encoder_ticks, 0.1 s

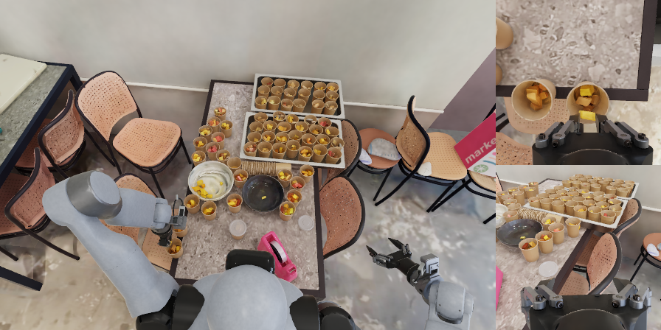R joints -132 49 109 122 50 -36 -54, 300 -455 262, 75 29 -60, 37 -93 1, 90. L joints 92 62 -20 -127 -63 14 20, 296 325 105, 0 5 -100, -100 -3 0, 24. Camera -101 6 1298, 56 2 -83, 7 -100 2
550,2608,3293,3432,2619,1638,1430,90,3100,2752,1818,606,1335,2202,2270,24

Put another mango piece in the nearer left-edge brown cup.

550,2608,3293,3432,2619,1638,1430,90,3105,2752,1814,607,1334,2204,2267,17
